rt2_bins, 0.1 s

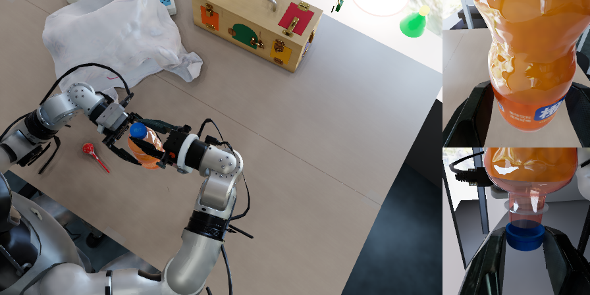R 279 -29 273, -29 95 -10, -96 -29 1, 30. L 276 -22 154, 8 -97 -23, -100 -8 0, 58. Camera 188 -305 971, 22 20 -95, 66 -75 0

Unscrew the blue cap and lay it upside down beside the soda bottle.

0 130 121 130 128 130 118 255 128 128 128 128 128 128 201
